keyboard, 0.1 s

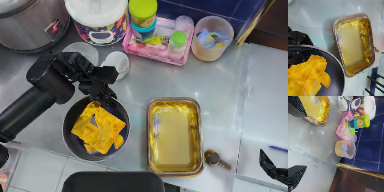R 408 812 91, -23 60 77, 96 0 29, 103. L -115 918 248, 42 86 -30, -34 -15 -93, 8. Camera 1115, 0 96 29, 100 0 0

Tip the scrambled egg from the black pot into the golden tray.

L> d9 r4 w4 i1 x8
